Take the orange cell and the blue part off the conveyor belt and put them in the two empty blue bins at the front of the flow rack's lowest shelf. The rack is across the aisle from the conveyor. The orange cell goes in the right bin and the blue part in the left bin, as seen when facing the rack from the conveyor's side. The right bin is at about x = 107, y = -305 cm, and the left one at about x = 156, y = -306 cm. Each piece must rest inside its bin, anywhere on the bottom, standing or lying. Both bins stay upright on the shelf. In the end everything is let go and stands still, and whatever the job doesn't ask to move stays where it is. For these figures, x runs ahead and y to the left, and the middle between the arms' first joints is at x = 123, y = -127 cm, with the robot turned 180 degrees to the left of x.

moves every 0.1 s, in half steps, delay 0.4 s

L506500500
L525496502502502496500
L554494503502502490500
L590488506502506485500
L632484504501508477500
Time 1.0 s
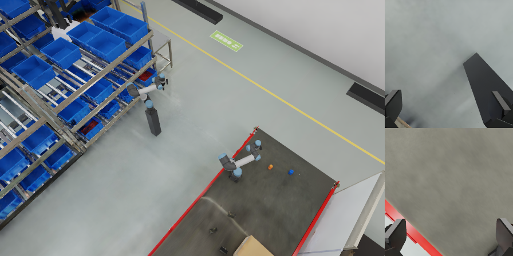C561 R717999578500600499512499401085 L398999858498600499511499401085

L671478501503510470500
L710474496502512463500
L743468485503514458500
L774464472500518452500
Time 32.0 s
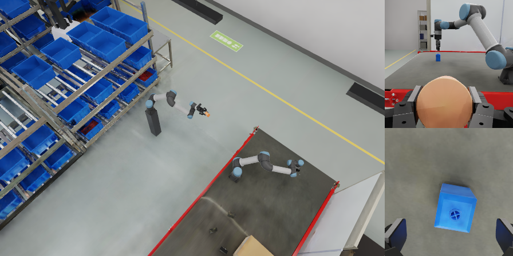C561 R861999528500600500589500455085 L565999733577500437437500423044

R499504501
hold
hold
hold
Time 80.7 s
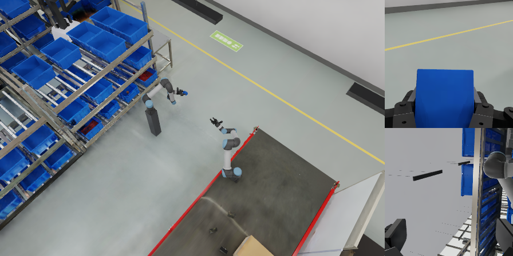C561 R580999721430457558467590527085 L480999893593533516519493402043

L268554675497450508490
L318540632497462505490
L248554656495450510490
L301542617495460507490
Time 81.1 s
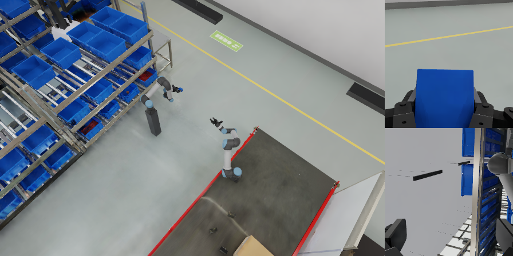C561 R580999721430457558467590527085 L457999917587536534538493408043

L232554632494448508490
L290542597495460507490
L223554603494450508490
L283542574495460507490
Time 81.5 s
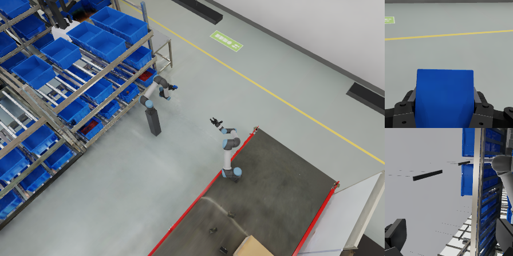C561 R580999721430457558467591527085 L429999937577539550556493418043

L226552574493452507490
L289540551494462505490
L244548545494454505490
L219552532491450505490
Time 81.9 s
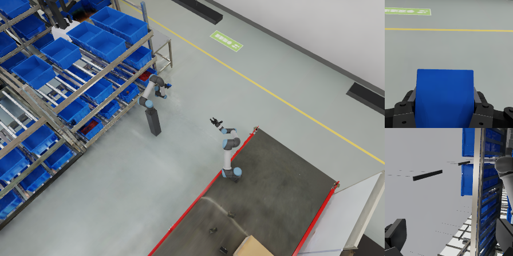C561 R580999721430457558467591527085 L400999949566543562571494429043

L271542521494460505490
L266544509493460504490
L293538498494464502490
L330532495494470502490
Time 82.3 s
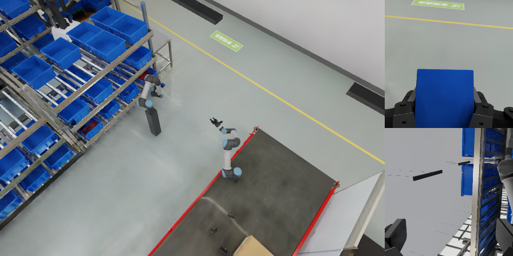C561 R580999721430457558467591527085 L371999955553546572582494444043

L380522494497478503490
L427514495499486501490
L460508498499492501490
L480504499
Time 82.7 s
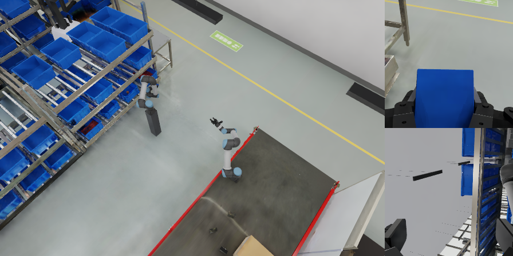C561 R580999721430457558467591527085 L348999955542548577589493456043

L489502499
L494502500
L496502501
hold
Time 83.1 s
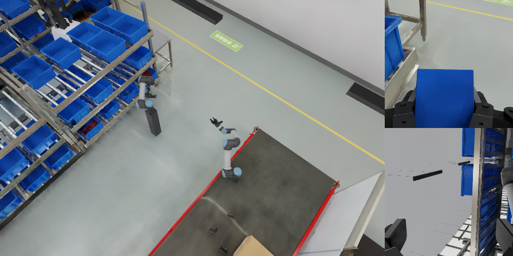C561 R580999721430457558467591527085 L340999955537549579592494460043

hold
hold
hold
hold
